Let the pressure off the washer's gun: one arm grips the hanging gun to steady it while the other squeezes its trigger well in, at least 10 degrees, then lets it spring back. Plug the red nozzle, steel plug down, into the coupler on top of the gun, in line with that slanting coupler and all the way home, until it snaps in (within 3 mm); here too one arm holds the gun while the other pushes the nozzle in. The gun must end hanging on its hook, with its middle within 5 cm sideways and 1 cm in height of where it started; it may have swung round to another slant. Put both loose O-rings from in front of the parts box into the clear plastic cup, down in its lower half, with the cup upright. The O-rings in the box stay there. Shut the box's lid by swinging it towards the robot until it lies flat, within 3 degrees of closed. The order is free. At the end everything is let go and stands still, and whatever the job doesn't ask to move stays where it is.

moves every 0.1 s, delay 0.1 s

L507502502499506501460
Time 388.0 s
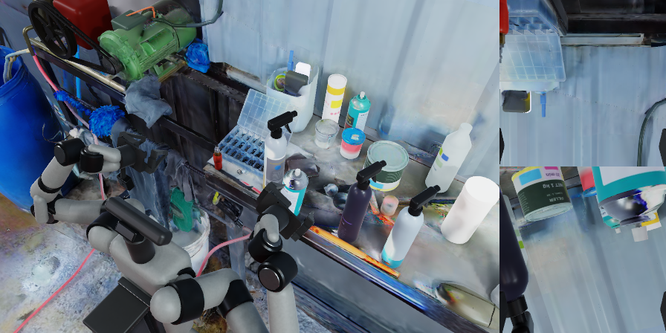C549 R524716407552537577428471563089e514764318 L427731465555540573421500561089e344770439

L514505504498513503460
L523507507498521505464
L529507508498525506485
L531507508498527506500
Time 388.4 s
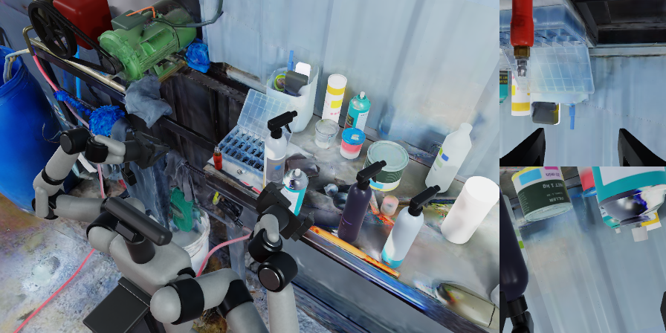C549 R524716407552537577428471563089e514764318 L436735469569548554438500579039e346767443

L530506507498527506500
L528504506499525506500e508473519
L525503505500524505500e507472516
L520503503499519505500
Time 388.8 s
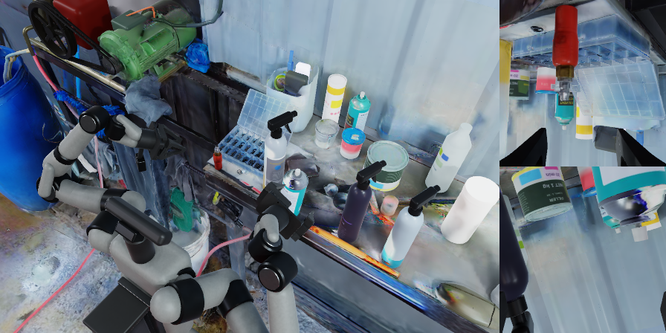C549 R524716407552537577428471563089e514764318 L448738473581554525470501595039e349758451

L515504502499515504500
L509499498501508502500
L503498498501503500500
L500498497
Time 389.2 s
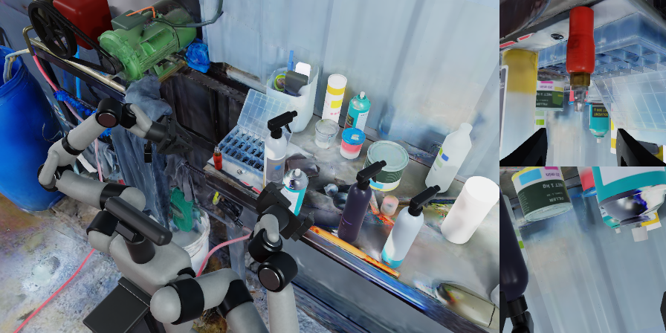C549 R524716407552537577428471563089e514764318 L451740474581558513482502598039e350753454

L500498498
L500499498
L500499498
L500499497
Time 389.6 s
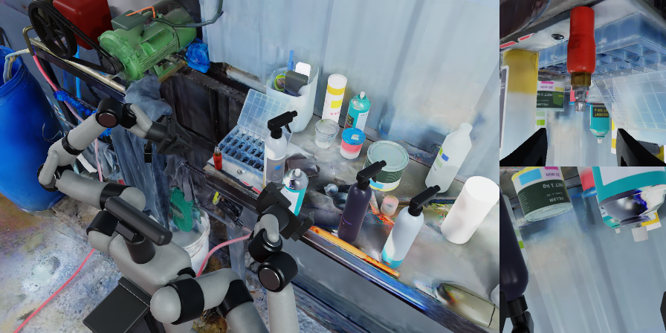C549 R524716407552537577428471563089e514764318 L451740474581558513483501598039e350752454

L500499498
L500499498
L500499498
L500499498
L500499498
L500499498
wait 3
L510503501
L519506503
L525510504
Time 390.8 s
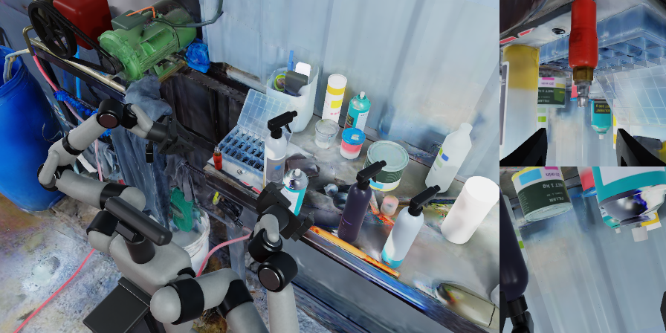C549 R524716407552537577428471563089e514764318 L455740474582556514483501599039e351750455

L527511504
L528511505
L527512505
L525511504
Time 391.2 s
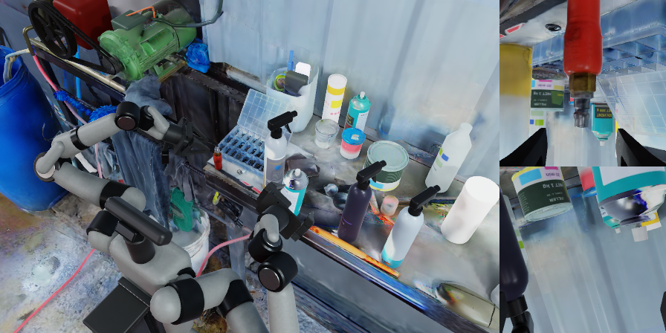C549 R524716407552537577428471563089e514764318 L466743477582556514483501599039e352740455

L522511504
L512508502500500502461
L503505502500499502461e504498500
L500502501500499501475e502505501
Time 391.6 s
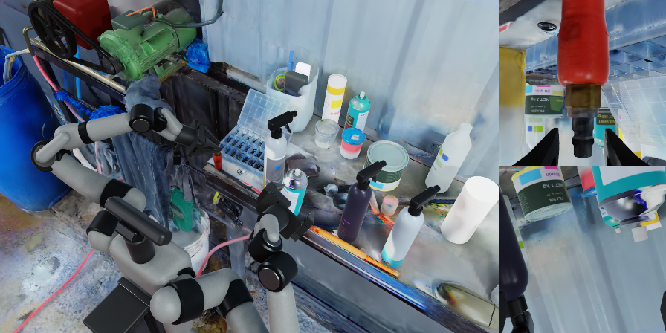C549 R524716407552537577428471563089e514764318 L472744477582556514483499599010e354731455

L500506502498499501491
L499509504498499502492
L499504502499499501492
L499503502
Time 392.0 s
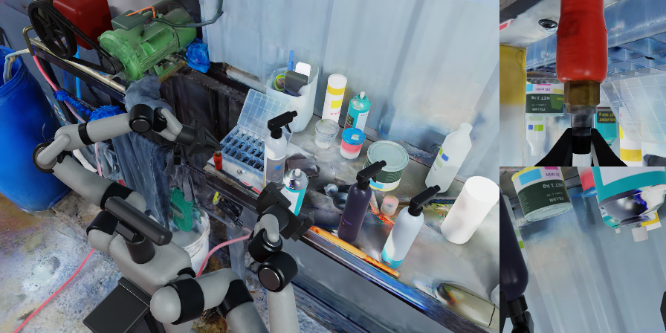C549 R524716407552537577428471563089e514764318 L472745477581556514483500599010e355732455

L499503502
L499504502
L499504502
L499504502
L499503502
L499503502
L499503502
L499503502
L499503502
L499503501
L499503501
L500503501
L500503501
L498489502
L497474503
L495465503486494495492
L494464501472489490492
L491478505463484488492
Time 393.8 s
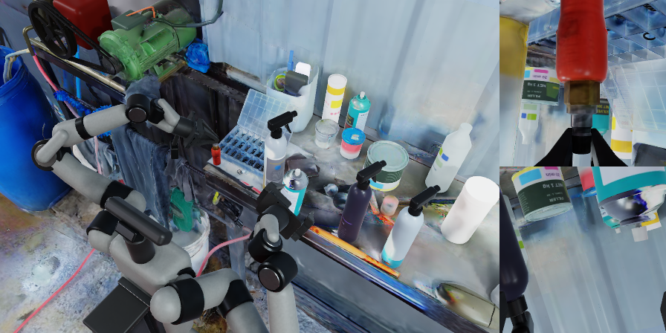C549 R524716407552537577428471563089e514764318 L470735478583555510475520595010e354732454

L491485505461482487492
L491486504459482486492
L492486505459482485492
L491492504458483487492
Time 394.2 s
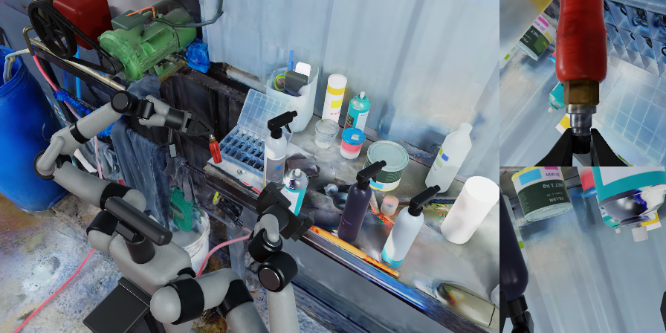C549 R524716407552537577428471563089e514764318 L467729479590542504464571560010e351746455

L491493503457485488492
L490491501457487488492e492535486
L490492501456488489492e492528484
L492499501454491491492
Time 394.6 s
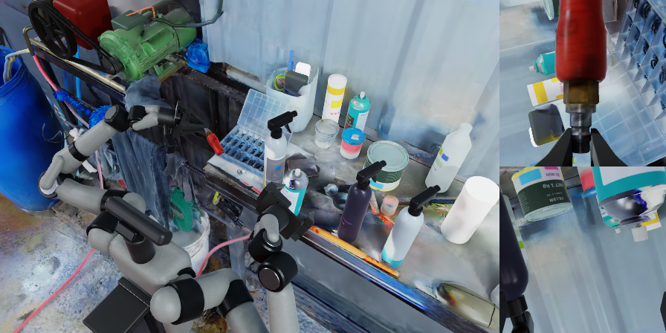C549 R524716407552537577428471563089e514764318 L463725480596527501473596500010e348763451

L492501500454493491492
L490495498455495491492
L490495496456497490492e496514488
L490494497456498490492e495510488
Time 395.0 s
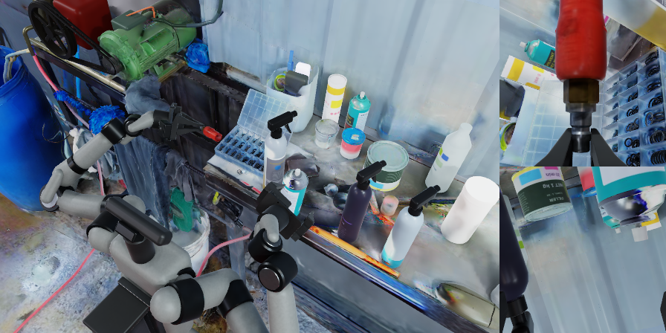C549 R524716407552537577428471563089e514764318 L460724478599513494486578439010e347772447

L492499498454499491492
L492500499453500491492
L491497497455500490492
L491497498457500490492e498510490
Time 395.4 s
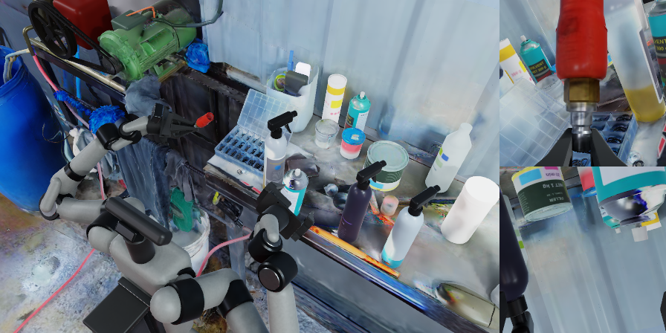C549 R524716407552537577428471563089e514764318 L456724477599494492494525403010e347777443

L492496497460500491492e497508490
L494501499468499494492
L496502499475499496492
L497501499487500498492
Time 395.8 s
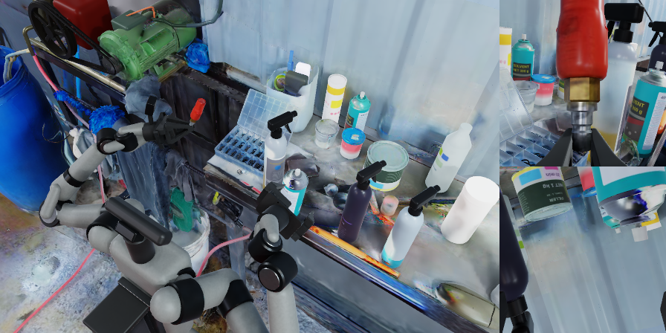C549 R524716407552537577428471563089e514764318 L454722476598480499495479402010e347780440

L499500500496500500492
L500498499
hold
hold
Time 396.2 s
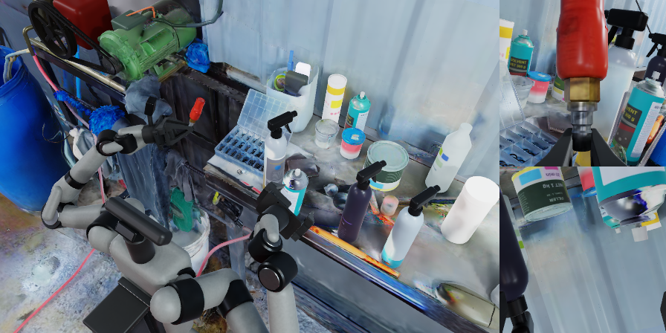C549 R524716407552537577428471563089e514764318 L454722475598480500495476403010e347782440

hold
hold
hold
hold
